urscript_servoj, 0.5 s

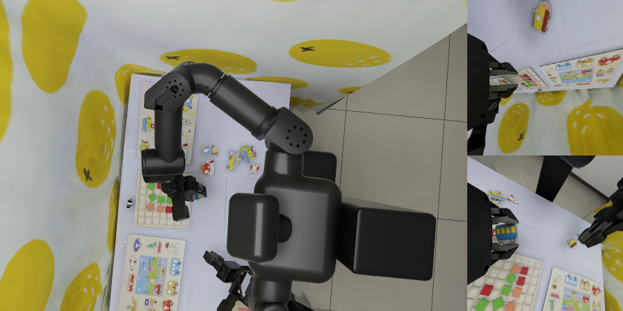R joints -106 -30 127 -120 -64 31 35, 247 -29 151, -41 29 -87, 88 39 -28, 46. L joints 78 23 5 -152 102 3 15, 180 179 157, 75 -34 -57, 57 -13 81, 22. Camera 129 -119 1473, 0 -5 -100, -100 -10 0
servoj([-1.8443, -0.5270, 2.2115, -2.0930, -1.1210, 0.5397, 0.6120]) # right
rq_move(145) # right
servoj([1.3618, 0.3996, 0.0893, -2.6539, 1.7759, 0.0447, 0.2598]) # left
rq_move(203) # left

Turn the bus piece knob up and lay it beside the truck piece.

servoj([-1.7255, -0.4492, 2.1137, -1.8473, -1.1543, 0.3573, 0.7775]) # right
rq_move(181) # right
servoj([1.2597, 0.4025, 0.0422, -2.5594, 1.8637, 0.0930, 0.0677]) # left
rq_move(201) # left
